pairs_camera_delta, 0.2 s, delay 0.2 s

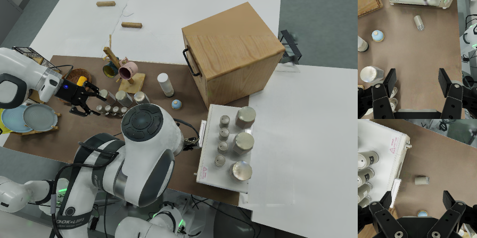R -1 108 591, 17 31 94, -98 17 12, 87. L -328 -51 713, 67 41 62, -20 91 -38, 67. Camera 936, -17 -35 -92

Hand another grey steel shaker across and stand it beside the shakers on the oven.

R: position x=+0 y=-2 z=+0 rotation rx=-0.2 ry=-0.1 rz=-0.2 grip=+1 | L: position x=+0 y=+0 z=+0 rotation rx=-0.1 ry=+0.0 rz=+0.1 grip=+1
